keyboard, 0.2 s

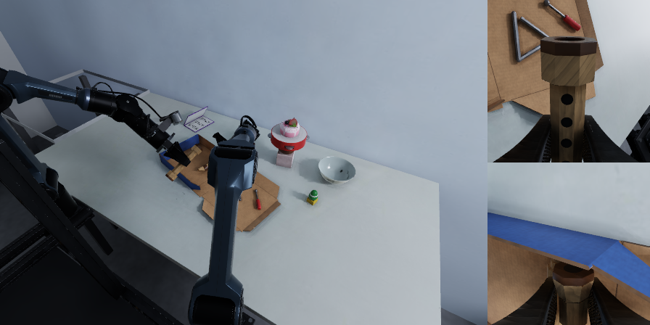R -84 621 698, -42 83 36, 58 55 -60, 21. L -176 489 547, 70 68 -24, 34 -60 -72, 20. Camera 657, 0 67 74, 100 0 0

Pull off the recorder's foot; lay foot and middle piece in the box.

R> f6 x15 L> x13
